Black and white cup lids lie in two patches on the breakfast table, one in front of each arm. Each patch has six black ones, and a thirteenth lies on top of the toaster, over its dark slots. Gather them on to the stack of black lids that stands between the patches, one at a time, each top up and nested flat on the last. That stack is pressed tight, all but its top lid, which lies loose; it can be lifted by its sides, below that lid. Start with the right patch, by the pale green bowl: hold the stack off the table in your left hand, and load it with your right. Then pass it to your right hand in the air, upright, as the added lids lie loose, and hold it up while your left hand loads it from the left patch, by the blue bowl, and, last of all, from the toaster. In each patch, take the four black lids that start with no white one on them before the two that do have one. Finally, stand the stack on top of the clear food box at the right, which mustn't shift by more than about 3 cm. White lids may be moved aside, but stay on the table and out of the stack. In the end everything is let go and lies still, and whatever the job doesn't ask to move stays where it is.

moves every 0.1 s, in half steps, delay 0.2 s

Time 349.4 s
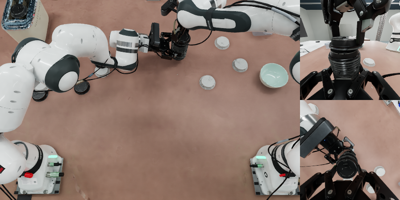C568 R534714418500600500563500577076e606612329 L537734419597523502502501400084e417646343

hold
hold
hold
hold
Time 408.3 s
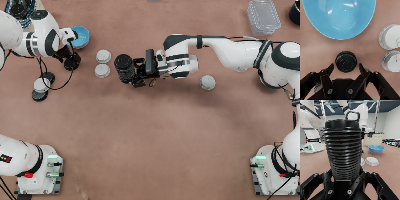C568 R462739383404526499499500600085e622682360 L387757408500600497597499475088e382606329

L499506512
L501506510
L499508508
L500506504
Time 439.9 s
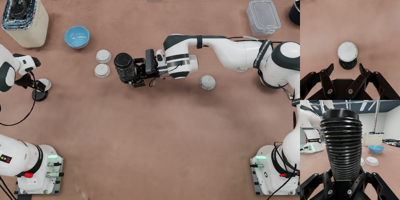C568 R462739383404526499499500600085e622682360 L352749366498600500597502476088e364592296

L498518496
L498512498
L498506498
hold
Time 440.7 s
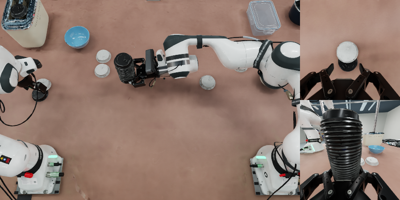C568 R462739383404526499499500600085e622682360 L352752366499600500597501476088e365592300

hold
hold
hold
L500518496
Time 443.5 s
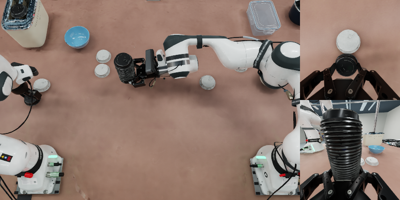C568 R462739383404526499499500600085e622682360 L347752357497600497596503474077e362592294

L579418494504498496490
L592428502
L596436506
L600444508
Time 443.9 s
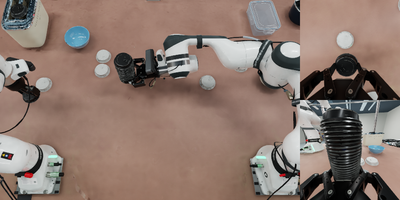C568 R462739383404526499499500600085e622682360 L352741356500600498597500474077e358591276

L602450508
L601450510
L599448514
L571458510
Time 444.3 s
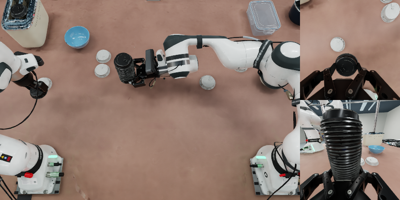C568 R462739383404526499499500600085e622682360 L366733359500600500596500474077e357592268

L571456512
L573454512
L585448513
L569456510
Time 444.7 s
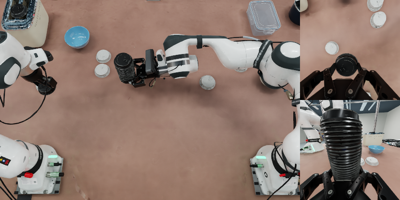C568 R462739383404526499499500600085e622682360 L377728362500600500596500473077e357592267

L571456510
L573456510
L583452513
L567462510
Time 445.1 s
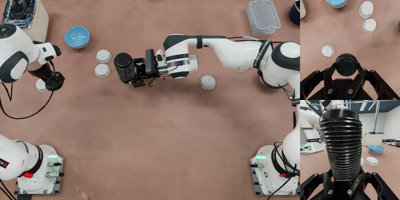C568 R462739383404526499499500600085e622682360 L387722364500600500596500473077e357592268

L569462512
L571464514
L581460517498496504490
L565472515496496504490
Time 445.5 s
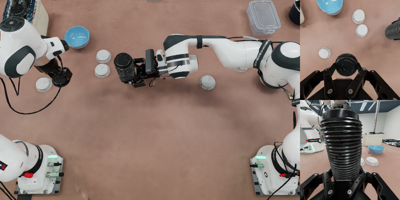C568 R462739383404526499499500600085e622682360 L398716366501600501596499473077e358592269

L569472518496496504490
L573472520496494504490
L582468523496494504490
L567474518496494506490
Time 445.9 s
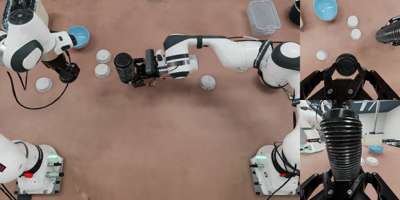C568 R462739383404526499499500600085e622682360 L408710368502600502596499473077e359591271

L571474518496494506490
L573472520496494506490
L582466523496494504490
L565474519496494504490
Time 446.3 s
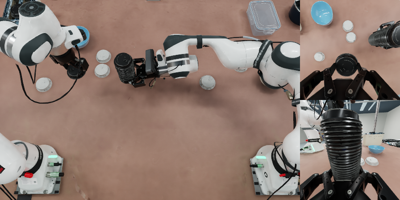C568 R462739383404526499499500600085e622682360 L417706371501600502596499473077e362591274

L571476520496494504490
L574476522496494504490
L584472523496494504490
L594476526496494506490
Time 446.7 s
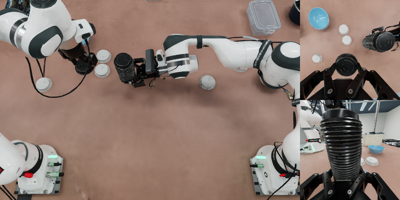C568 R462739383404526499499500600085e622682360 L428701373502600502596499473077e366590279

L598482528496494506490
L592490528496494506490
L594502530496494506490
L592508530496494504490
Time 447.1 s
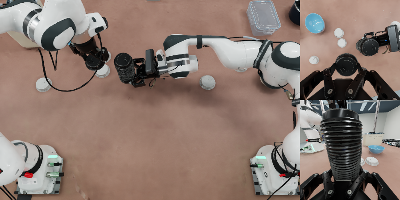C568 R462739383404526499499500600085e622682360 L439697376502600502596499472077e371590283

L588512529496494504490
L566512524496494504490
L556514521498492506490
L547516516498492506490
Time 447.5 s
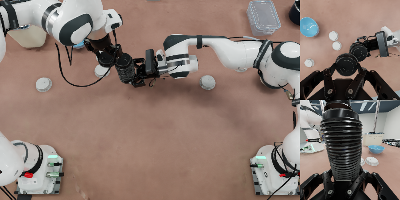C568 R462739383404526499499500600085e622682360 L453697379502600501596498472077e379591291

L543514514498492506490
L539514513498494504490
L533512513498494504490
L529510510498494504490
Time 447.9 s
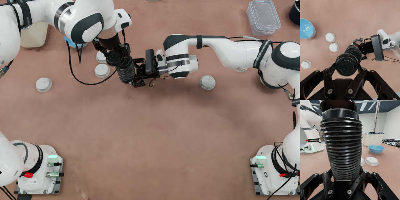C568 R462739383404526499499500600085e622682360 L460699381502600500596499472077e384592296

L525510510500492504490
L525508508500492504490
L525508508500494504490
L523508508500494504490
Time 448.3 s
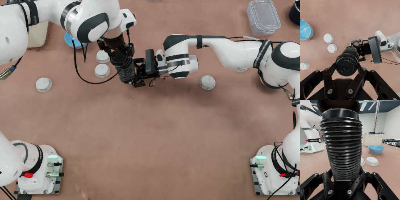C568 R462739383404526499499500600085e622682360 L464700382501600500596499472077e387593299

L517508509500494504490
L511506507500492504490
L507504507500492504490
L506502504500494504490
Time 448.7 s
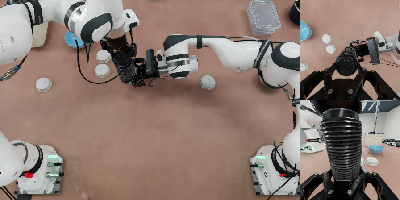C568 R462739383404526499499500600085e622682360 L466701383501600500596499472076e388594300

L506502504500494504490
L506502504500494504490
L504502504500494504490
L502502504
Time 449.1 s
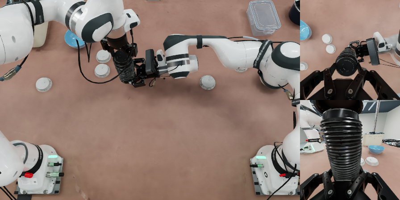C568 R462739383404526499499500600085e622682360 L466701383501600500596499473076e389594300

L498502506
L494500505
L492500505
L494498503
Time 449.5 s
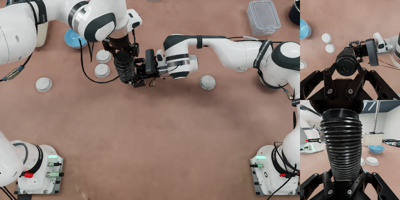C568 R462739383404526499499500600085e622682360 L468702383500600499597499475076e390595301

L494498501
hold
hold
hold
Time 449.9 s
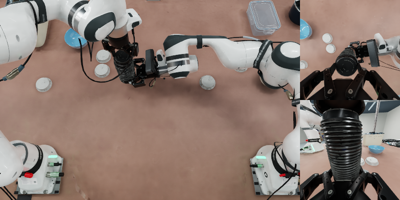C568 R462739383404526499499500600085e622682360 L467702384500600499597500475076e390595301

L498508498
L498520498
L498528498
L498536498
L498532498
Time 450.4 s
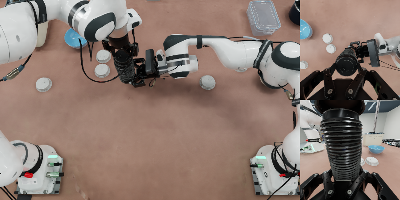C568 R462739383404526499499500600085e622682360 L467702384499600500597500475076e390595301

L500524500
L500516500
L502510500
L502510500
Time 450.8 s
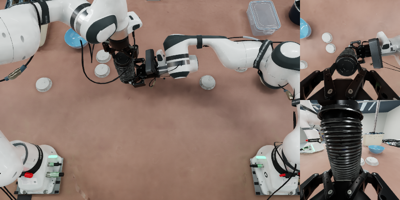C568 R462739383404526499499500600085e622682360 L466705383498600498597501475076e391595303

L502510500
L500508500
L498506498
L498500498500500498514
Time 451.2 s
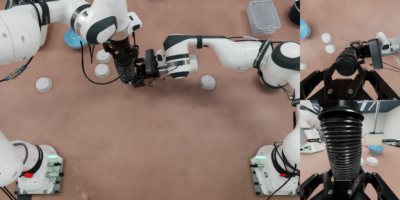C568 R462739383404526499499500600085e622682360 L467706384499600499597501475076e391595303

L498496498500500500512
L498474500500500500512
L498454500500500500507
L492442501
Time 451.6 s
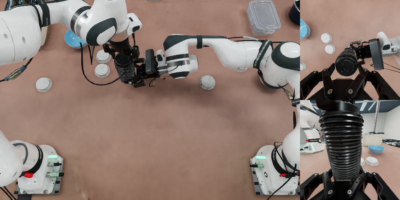C568 R462739383404526499499500600085e622682360 L467707384499600500597500475085e391595302

L486434503
L475442508
L465454515
L444472527498498502500
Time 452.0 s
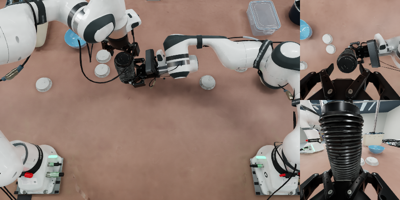C568 R462739383404526499499500600085e622682360 L467701384500600501597500476088e389595301

L427484538496498502500
L416492541496498502500
L408496541
L407496536496500502500
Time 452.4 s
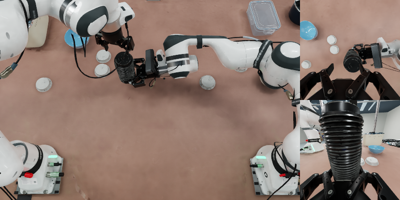C568 R462739383404526499499500600085e622682360 L460698389500600501598500479088e387594300

L405496534496500500500
L426494522
L426494524498500500500
L426494526
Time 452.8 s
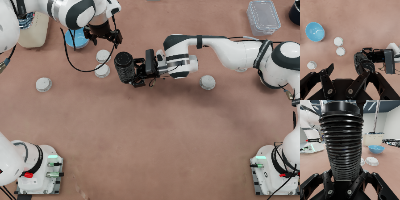C568 R462739383404526499499500600085e622682360 L449699396500600501598501481088e385594301

L419496531498500500500
L432496526
L427496528498500498500
L427498532
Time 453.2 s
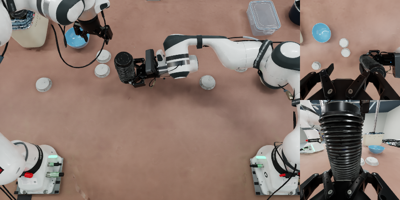C568 R462739383404526499499500600085e622682360 L437699402499600500599501484088e383594302

L419500537500500498500
L435500531
L433502533500500498500
L433502535498500498500
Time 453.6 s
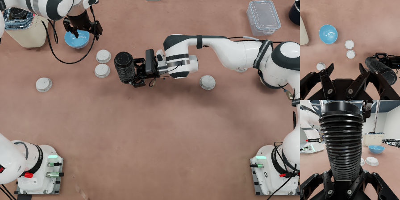C568 R462739383404526499499500600085e622682360 L426700407499600500599501486088e381594303

L424504542
L439504537498500498500
L436506543
L436508549498500498500
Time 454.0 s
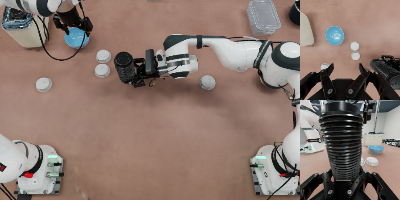C568 R462739383404526499499500600085e622682360 L416700411499600500599501488088e379594304

L429510556498500498500
L444508552
L443508556498500498500
L443508559498498498500
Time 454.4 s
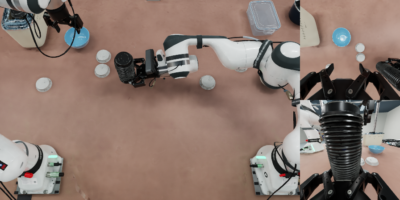C568 R462739383404526499499500600085e622682360 L405701415499600501600501491088e378594305

L434508565
L447506556
L445508558497500494500
L443508557497498494500
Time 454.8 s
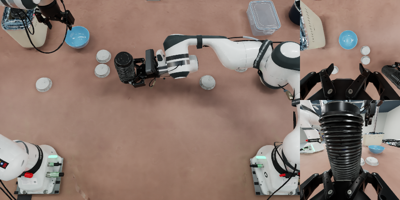C568 R462739383404526499499500600085e622682360 L393702422497600501600503493088e378595309

L435508563497498494500
L447506554497498494500
L443506554497500494500
L441508555495500494500
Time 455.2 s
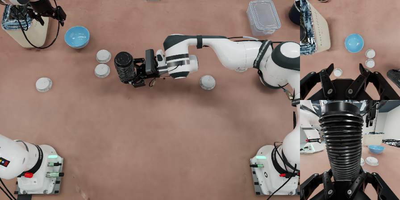C568 R462739383404526499499500600085e622682360 L383702428497600502600503496088e377597313

L433508559495498494500
L448506550494500496500
L444508552494500496500
L443508554495500494500
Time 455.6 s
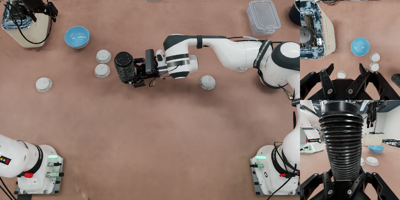C568 R462739383404526499499500600085e622682360 L372703434497600502600503498088e377599319

L435510559495498494500
L446508550495500494500
L441510553495500494500
L441510555495500494500
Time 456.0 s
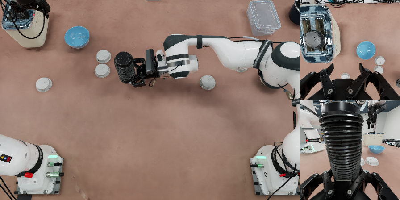C568 R462739383404526499499500600085e622682360 L362704440497600502600503501088e376603324

L433512561497498494500
L446510552497500494500e475546558
L441512553497500494500e471550562
L441514553495500492500
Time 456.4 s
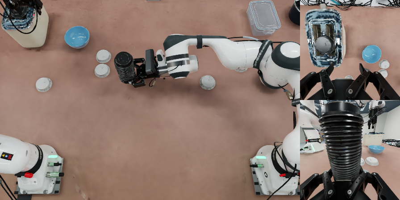C568 R462739383404526499499500600085e622682360 L352705446496600502600503504088e374607330

L437512557495500492500
L450512552497502492500
L458514551497502490500
L468514546497504490500
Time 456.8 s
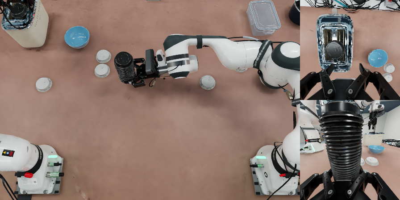C568 R462739383404526499499500600085e622682360 L342706450496600501600504506088e371611336

L472512542497504490500
L477510538497504490500
L481510535497504490500
L488510529499504490500
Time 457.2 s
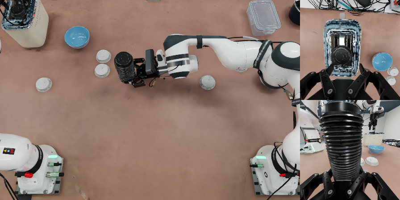C568 R462739383404526499499500600085e622682360 L334707456496600500600504507088e368617341

L492510527499504490500
L494508524499504490500
L494508522497506490500
L494508522497506490500
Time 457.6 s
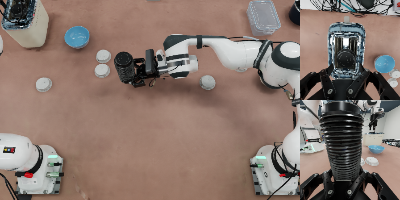C568 R462739383404526499499500600085e622682360 L330707459495600501600505508088e366620344

L498508520497506488500
L503508516499504488500
L507508515499504488500
L509508511499506490500
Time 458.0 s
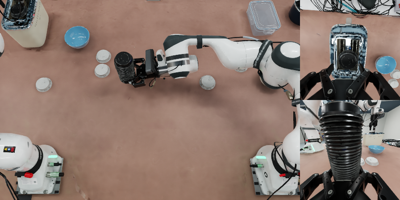C568 R462739383404526499499500600085e622682360 L328707460495600500600505508088e365622346

L511506511499506490500
L511506509499506490500
L507506511499504492500
L503502510500502494500
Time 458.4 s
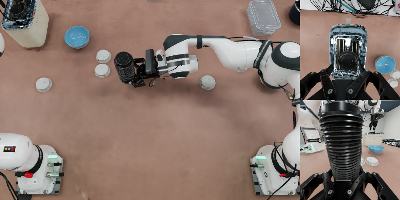C568 R462739383404526499499500600085e622682360 L328708460497600500600503508088e364623347

L501500508
L502498504
L502496500
L502496498
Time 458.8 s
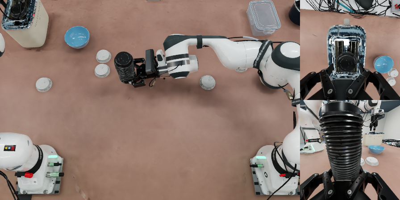C568 R462739383404526499499500600085e622682360 L328709461500600500600500506088e363625348

L502498496
L500498496
L500500496
L500500496
L500500496
L500500496
L500500496
L499512494
L497524494
L496534496
L496538498
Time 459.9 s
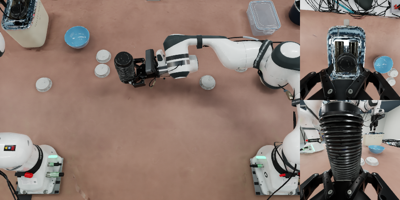C568 R462739383404526499499500600085e622682360 L329709462500600500600500506088e363626348

L498532504
L500524506
L499516508
L499510508
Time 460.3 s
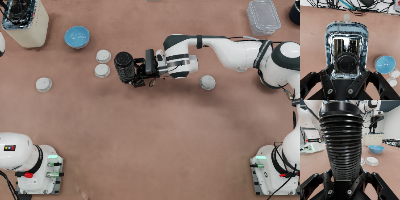C568 R462739383404526499499500600085e622682360 L328712460500600498600500507088e363626348

L499508508
L499508508
L499508508
L501506506
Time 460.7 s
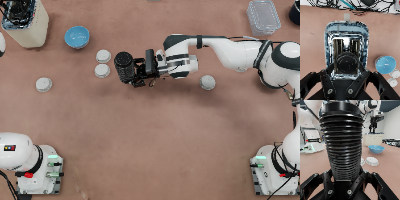C568 R462739383404526499499500600085e622682360 L328713460500600498600500507088e363626348

L502504502502502500460
L502502502502502500460
L500500500502500500460
L500500498500500498460
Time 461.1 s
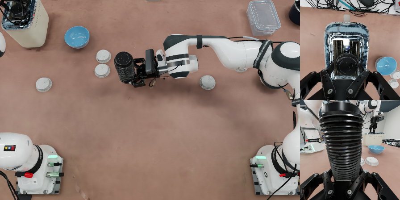C568 R462739383404526499499500600085e622682360 L328714461500600500600500506080e363626348

L500478496500500498460
L500456496500500498460
L507436493
L511420489
